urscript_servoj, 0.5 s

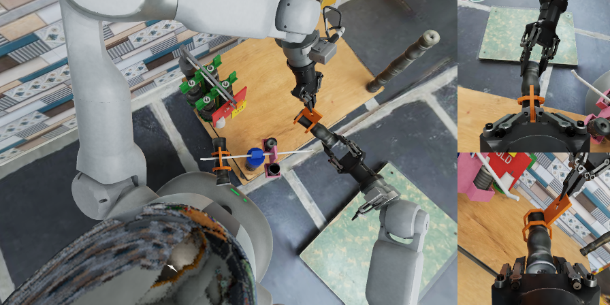R joints -33 33 0 104 13 9 -49, 499 -87 489, 33 86 -39, 77 0 64, 45. L joints 105 65 -66 -89 -86 16 52, 498 14 568, 0 -50 -87, -100 0 0, 6. Camera 128 8 1257, 16 14 -98, 67 -75 0
servoj([-0.5711, 0.5802, 0.0020, 1.8078, 0.2333, 0.1529, -0.8560]) # right
rq_move(135) # right
servoj([1.8365, 1.1355, -1.1566, -1.5452, -1.5050, 0.2835, 0.8996]) # left
rq_move(240) # left

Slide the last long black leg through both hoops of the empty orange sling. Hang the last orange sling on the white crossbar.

servoj([-0.5499, 0.6264, -0.0278, 1.8305, 0.1940, 0.0975, -0.8424]) # right
rq_move(255) # right
rq_move(255) # left
